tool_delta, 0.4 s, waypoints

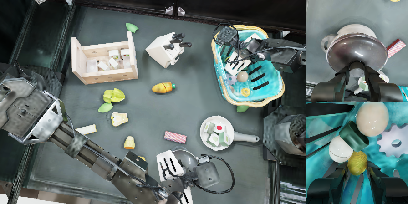R 298 688 336, -5 94 33, -65 22 -72, 30. L 83 622 -60, 38 91 15, -35 -1 93, 26. Camera 720, 0 97 24, 100 0 0

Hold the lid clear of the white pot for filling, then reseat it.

R489502431500496501470 L599522424501503517474
